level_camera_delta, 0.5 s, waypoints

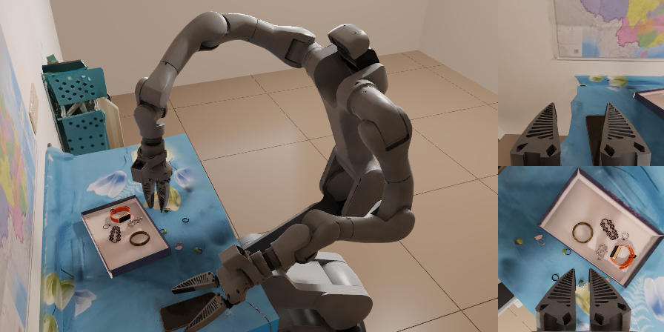R -298 996 1228, -5 100 -3, -92 -3 39, 33. L -164 965 785, -87 38 -31, -33 0 94, 119. Base. Camera 1060, 0 56 83, 100 0 0

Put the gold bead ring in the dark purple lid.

R521500550504501495499 L500500500500500500500 B500500500
